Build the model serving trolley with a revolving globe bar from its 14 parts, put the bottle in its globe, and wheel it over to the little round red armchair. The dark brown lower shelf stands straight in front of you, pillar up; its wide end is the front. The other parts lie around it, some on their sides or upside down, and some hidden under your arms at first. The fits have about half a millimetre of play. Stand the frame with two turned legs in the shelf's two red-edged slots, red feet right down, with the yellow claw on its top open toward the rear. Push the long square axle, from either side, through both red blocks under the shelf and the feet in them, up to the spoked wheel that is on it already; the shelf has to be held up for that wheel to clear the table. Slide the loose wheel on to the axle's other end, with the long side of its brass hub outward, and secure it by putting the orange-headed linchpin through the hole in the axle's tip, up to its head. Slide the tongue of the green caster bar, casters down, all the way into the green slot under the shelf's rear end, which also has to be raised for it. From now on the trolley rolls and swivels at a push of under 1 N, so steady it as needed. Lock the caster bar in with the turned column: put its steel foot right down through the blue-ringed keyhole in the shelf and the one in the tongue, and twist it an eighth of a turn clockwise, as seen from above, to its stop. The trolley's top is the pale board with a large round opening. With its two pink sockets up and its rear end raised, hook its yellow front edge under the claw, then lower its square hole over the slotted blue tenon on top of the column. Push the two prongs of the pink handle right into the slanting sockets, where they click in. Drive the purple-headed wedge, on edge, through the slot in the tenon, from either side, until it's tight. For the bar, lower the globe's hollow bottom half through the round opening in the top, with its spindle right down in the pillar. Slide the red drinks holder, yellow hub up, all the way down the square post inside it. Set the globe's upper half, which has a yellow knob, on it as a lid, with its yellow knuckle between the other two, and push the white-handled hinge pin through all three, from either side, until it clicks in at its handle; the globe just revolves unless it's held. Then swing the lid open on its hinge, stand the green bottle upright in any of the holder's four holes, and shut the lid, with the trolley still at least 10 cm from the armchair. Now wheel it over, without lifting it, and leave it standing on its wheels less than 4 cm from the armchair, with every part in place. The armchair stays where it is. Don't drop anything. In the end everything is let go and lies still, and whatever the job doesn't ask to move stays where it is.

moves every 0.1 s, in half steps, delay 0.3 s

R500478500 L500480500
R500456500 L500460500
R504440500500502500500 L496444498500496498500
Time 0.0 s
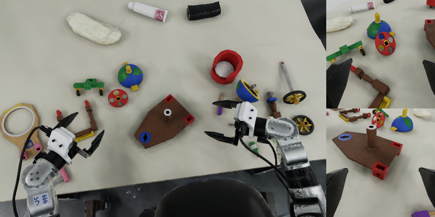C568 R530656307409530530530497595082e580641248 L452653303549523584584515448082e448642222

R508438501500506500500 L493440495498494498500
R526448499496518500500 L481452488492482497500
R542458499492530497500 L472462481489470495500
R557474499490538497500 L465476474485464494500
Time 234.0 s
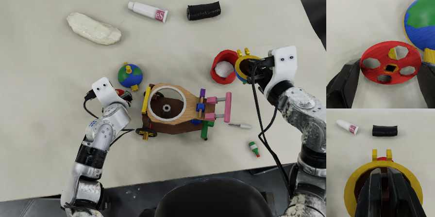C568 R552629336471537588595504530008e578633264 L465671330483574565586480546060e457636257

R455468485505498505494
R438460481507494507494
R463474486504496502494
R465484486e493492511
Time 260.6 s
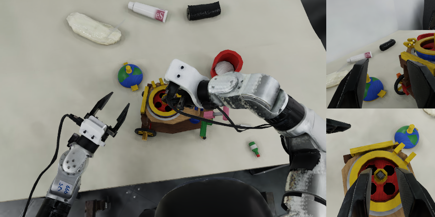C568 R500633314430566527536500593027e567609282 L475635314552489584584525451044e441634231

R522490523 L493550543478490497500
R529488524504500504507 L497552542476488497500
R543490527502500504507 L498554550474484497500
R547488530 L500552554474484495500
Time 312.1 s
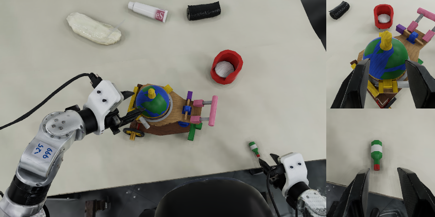C568 R570669283472559576593498536032e586620207 L487625306572543554558504419041e438618244

R493506487 L509502509487498509500
R495506491 L509504509487498511500
R496504496 L507506509486498513500
R498502498 L507508509486496515500
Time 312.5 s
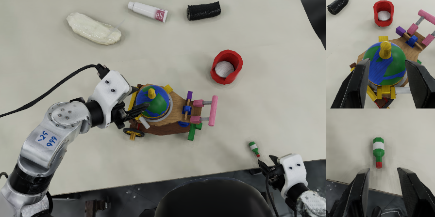C568 R569670282472560575594499535032e586621207 L490622308569550552559502420041e440614251

L503508508489496511500
L500508504493496505500
L496506504
hold
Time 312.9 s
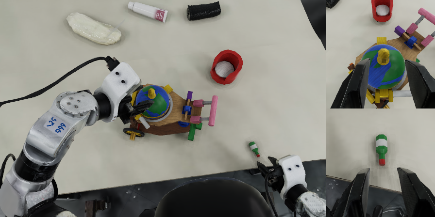C568 R569670281472561574593500536032e585620206 L493622309566558548559500419041e443611256

hold
hold
R497506508502500500500 L505504509
R494512515 L509508513502496498500
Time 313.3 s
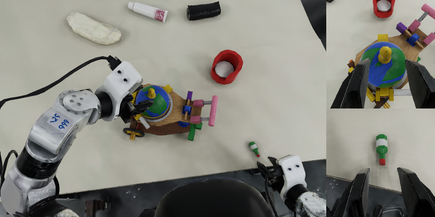C568 R569670281472561574593500536032e586621207 L492623309564560548560499420041e443610257

R496514518502500500500 L508512515502494498500
R499516512 L507510513502494498500
R501514508500500500500 L505504509
R501514508 L505504507502498500496
R501512510 L507504507
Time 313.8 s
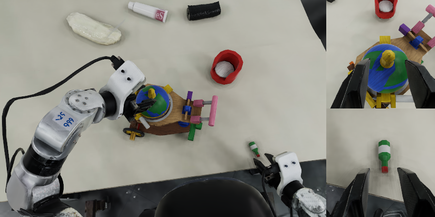C568 R567671284470559575593501537032e586623208 L493625311563560549562500421041e444612259

R497512512 L509506509e500496502
R499510508 L507506507e498492500
R502508502498502498494 L506502503500500498493
R504504500498500498494 L502500500500500498493
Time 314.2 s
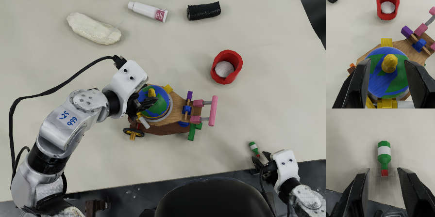C568 R567673286469559575593501537032e586625210 L494626313562559551563500422039e445613259

hold
hold
hold
hold
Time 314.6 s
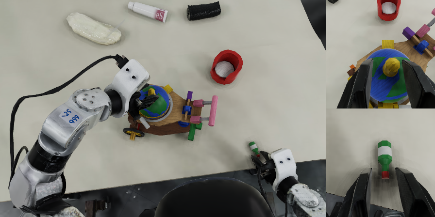C568 R566674286470559575593501537027e586626211 L495626313562559551563500423033e445612259

R502500500500500500492 L500500498500502500491
R502500500500500500492 L500500498500500500491
L500500500500500500495
hold
hold
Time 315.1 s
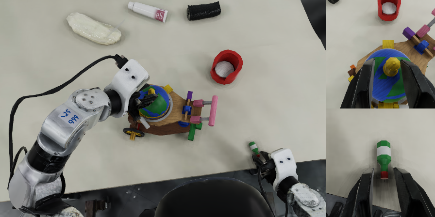C568 R567674286470560574593500537021e586626211 L495626313562559551563500423028e445612259

hold
R500498500502500500482 L502500500500500500475
R500498500502500500482 L502500500500500500475
R500500500500502500494 L500498500500500500487
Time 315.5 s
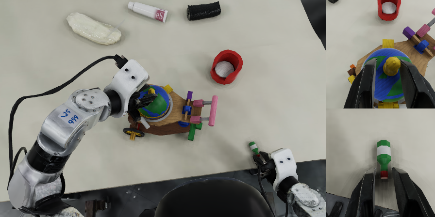C568 R567674286470560574593500537019e586626211 L495626313562559551563500423026e445612259

R500500500500502500494 L500498500500500500487
R500500500500502500494 L500500500500500500487
hold
hold
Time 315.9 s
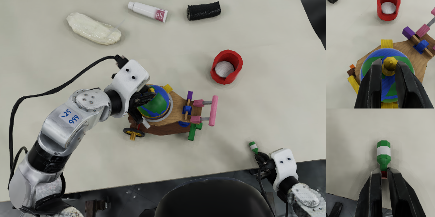C568 R567674286470559575593500537008e586626211 L495626313563559551563500423014e445612259

hold
hold
R500478498502498498494 L498496498504500496490
R502456496502494498494 L496494498507500491490
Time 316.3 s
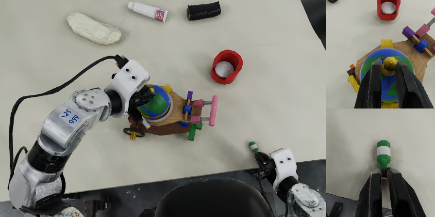C568 R567674287470559575593500537008e586626211 L495626313563559551563500423014e445612259

R499450506509482493494 L495490495512500487490
R493456521518470488494 L495488495514500485490
R490462531522464484494 L493486493516500484490
R492464537522464480494 L493486491516500484490
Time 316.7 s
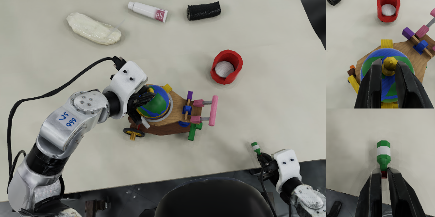C568 R567670286470559574592498539008e587623210 L494626313564556553564500423014e444614257

R489462541523464478494 L493486491516500482490
R487462543523466478494 L491486491516502482490
R487460547523466476494 L489484491518502480490
R484460549523468476494 L489486489520502480490
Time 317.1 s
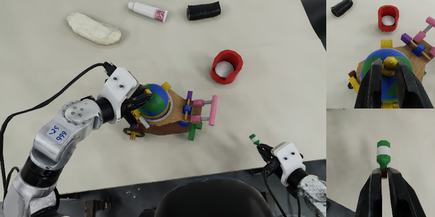C568 R565663291459554574581485556008e590621214 L493624312569544557564500423014e441617252

R480460548521468474494 L489486489520500480490
R479462546521470474494 L489486489520500480490
R477462546521470472494 L487486488521500478490
R475464545521472472494 L487486486523500478490
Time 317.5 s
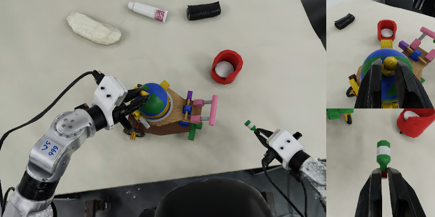C568 R561656300450549571564466569008e593621223 L491623310574529561564498423014e439622245

R473464541519472472494 L487488486523500478490
R473466539519472472494 L488488484523500478490
R472466537520472470494 L486490484525500477490
R472466535520474470494 L484490484525500477490
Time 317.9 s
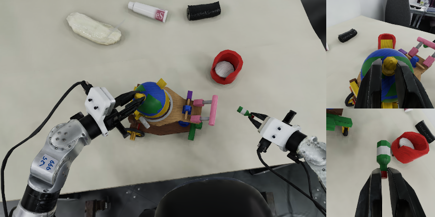C568 R556648308444548567543448573008e595619233 L489621308576511564564498424014e440628239

R470470531520474470494 L484492486525500477490
R470470529520474468494 L484494484523500478490
R471472525520474468494 L484494484523500478490
R471474523520474466494 L486496482523500478490
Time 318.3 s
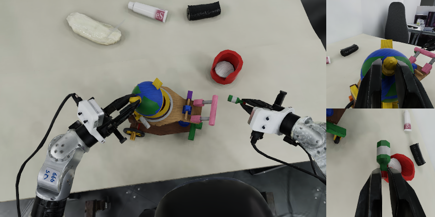C568 R549641314439549563520433571008e595616243 L486620306576491565565498424014e443635233

R470476519520476466494 L486498482523500478490
R470474517520476468494 L486500482523500478490
R468476512518476468494 L488500484523500478490
R467476510520474468494 L488500482523500478490
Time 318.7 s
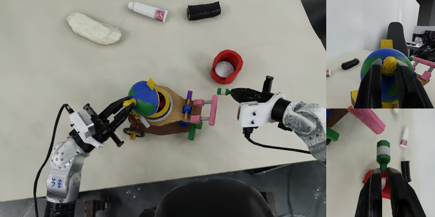C568 R541635318437552558493423563008e594614251 L483620304573472563565498424014e448642230

R469478508520474468494 L490502483520500480490
R469478504520474468494 L490504483520500480490
R469476504520476468494 L492504483518502480490
R468478502520476468494 L492504485518502480490
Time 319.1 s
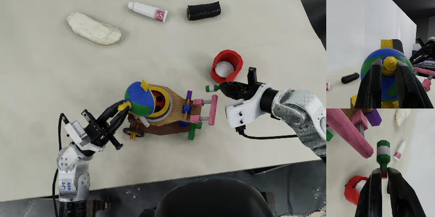C568 R533631319437558553468420550008e591614259 L480620302567454559565498424014e454647230

R468480498520476468494 L494502485518502482490
R468482496520476468494 L494504485518502484490
R468482494522474468494 L494504485516502484490
R468482494522474468494 L495504487514502484490
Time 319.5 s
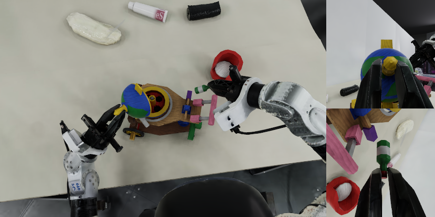C568 R527628318439563549448422535008e587613265 L478621300561442554566498424014e458650231

R470484495522474468494 L497502488514502485490
R471484493520474470494 L499502488514502487490
R473486493520474470494 L501500490509502493490
R473486493520474470494 L505498493504502496490
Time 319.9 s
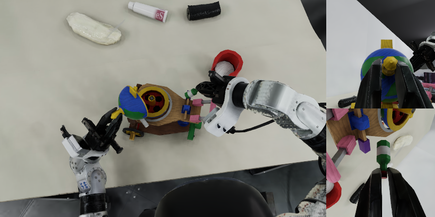C568 R519626315443569545427433512008e582610271 L476623299553430548566498424014e463651233

R473488493520474470494 L507496495
R475490493522474470494 L509496495
R477492493522474470494 L509496495
R477492493522474470494 L509496495
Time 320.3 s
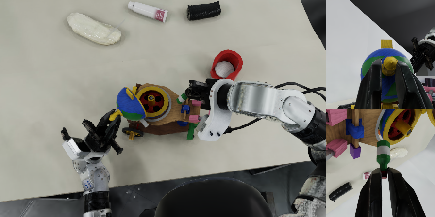C568 R513624312448574542416447490008e577607276 L475623298550426546566498425014e465652234

R479492493520474470494 L509498495
R478492495520474470494e471458511 L506498497
R482494498521474472494e471456509 L504500498
R482498498519474472494
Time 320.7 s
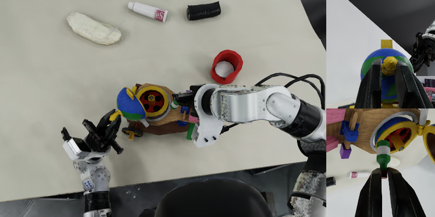C568 R507625308454579541412465468008e571604280 L475623298550426545566498425014e465652234

R482502500519472472494
R483496504519474474494
R493494509516484482494
R493494511511492489494
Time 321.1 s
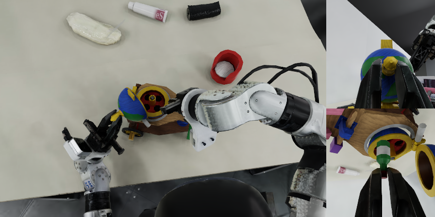C568 R504626306460582542415485449008e565599282 L476623298550426544565498424014e465652234

R491494511509494493494e488476499
R487492511509494493494e484474498
R488494513511494493494
R490494513509498495494
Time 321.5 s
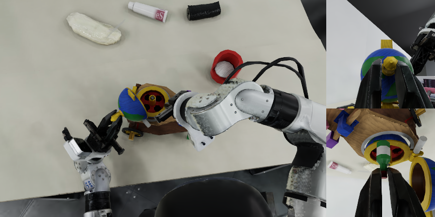C568 R502627305464583542421498438008e561597283 L476623297550426544565498424014e465652234

R493488511506500499494
R497484512
R499482512506502503494
R499482512506502503494
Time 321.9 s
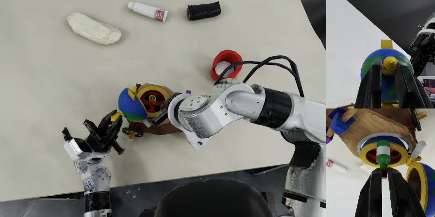C568 R500629305466584543425503434008e559595283 L476623297550426544565499424014e465652234

R499482512506504503494
R499486508
R499490506
R500492504
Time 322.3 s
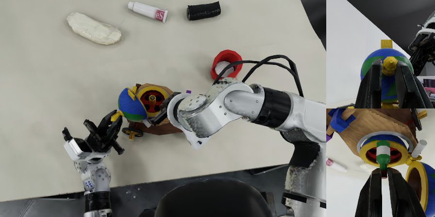C568 R500628306466583544425504434008e559595283 L476623297550426544565499424014e465652234

R500494502
hold
hold
hold
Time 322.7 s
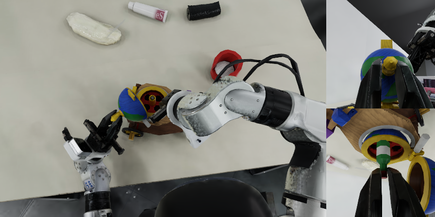C568 R499627307466583545424504435008e558594283 L476623297550426544565499424014e465652234

hold
R496502502500500502494
R493502505499498506494
R487504511501498508494
R482506512501500508494
R482508512501500508494
R483510510499500508494
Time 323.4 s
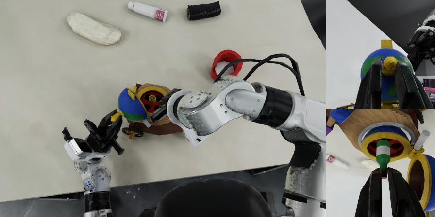C568 R499627307464582545424503435008e558594283 L476623297550426544565499424014e465652234

R489510507
R492512503
R494514501
R496516500
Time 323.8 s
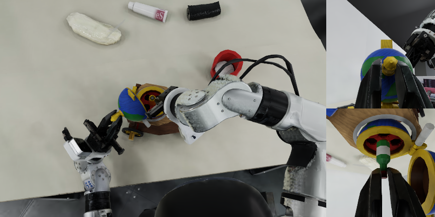C568 R496628309461580546424500435008e558596284 L476623297550426544565499424014e465652234

R498518498
R498518496
R496516496
R496514498
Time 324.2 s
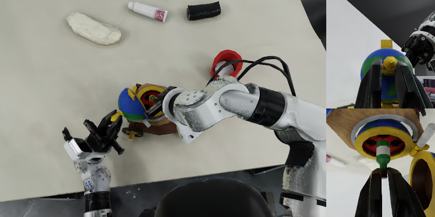C568 R496629310460579546423499436008e558597284 L476623297550426544565499424014e465652234

R498512498
R498510496
R498510496
R498510496
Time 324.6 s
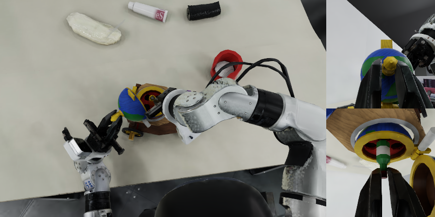C568 R496631310460579546423499436008e558599284 L476623297550426544565499424014e465652234

R498508496
R498506496
R500504498
hold
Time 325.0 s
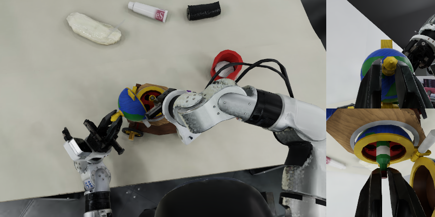C568 R496631310460579546423499436008e558599284 L476623297550426544565499424014e465652234

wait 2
R500502500
R498502500
R498502498
R498504498
R500504500
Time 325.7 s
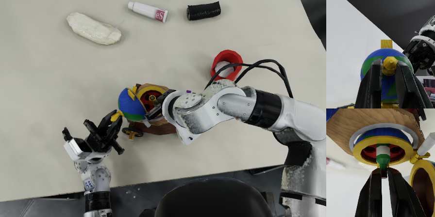C568 R496632310460580546423499436008e558599284 L476623297550426544565499424014e465652234

R500504502
R500506502
R500508500
R500510500
